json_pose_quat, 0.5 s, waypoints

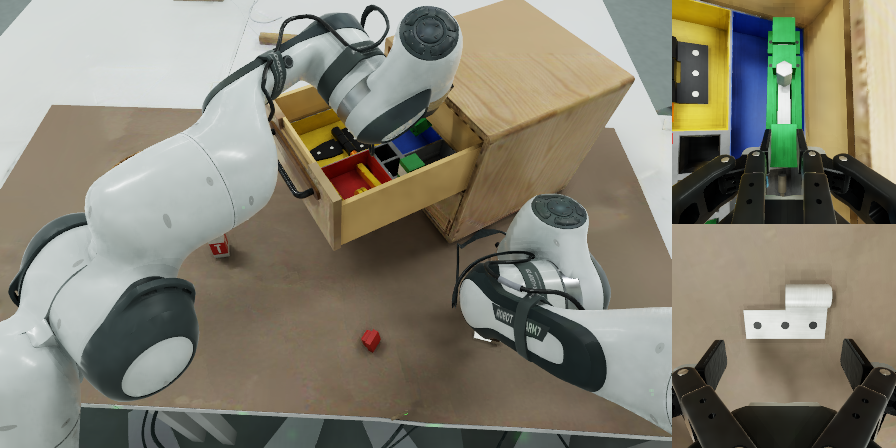R 370 -279 47, 1 0 -100, -97 23 -1, 87. L 662 -123 277, 53 -10 -84, 46 -80 38, 25. Camera -2 -3 862, 57 3 -82, 5 -100 0
{"right": {"position": [0.370, -0.279, 0.047], "rotation": [0.005, -0.621, 0.784, -0.005], "gripper": 0.087}, "left": {"position": [0.662, -0.123, 0.277], "rotation": [0.132, 0.916, 0.289, 0.245], "gripper": 0.025}}

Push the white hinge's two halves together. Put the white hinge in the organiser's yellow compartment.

{"left": {"position": [0.661, -0.123, 0.244], "rotation": [0.141, 0.913, 0.284, 0.255], "gripper": 0.013}}
